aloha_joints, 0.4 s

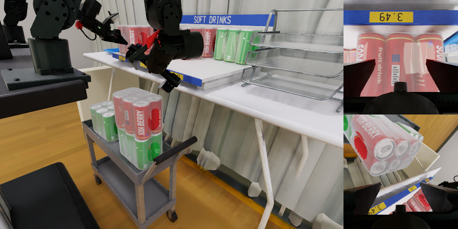R joints -16 113 33 -3 -55 -36, 261 -187 43, 25 76 -60, -47 64 61, 86. L joints -5 106 25 54 -1 -1, 399 218 106, 85 -6 -52, 6 100 -1, 86. Camera -86 -667 205, 61 65 -45, 73 -68 2
[-0.092, 1.846, 0.441, 0.945, -0.018, -0.011, 1.00, -0.282, 1.967, 0.570, -0.054, -0.963, -0.632, 1.00]

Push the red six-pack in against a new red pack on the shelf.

[-0.089, 1.881, 0.535, 0.938, -0.035, -0.014, 1.00, -0.363, 2.032, 0.502, 0.043, -1.021, -0.750, 1.00]
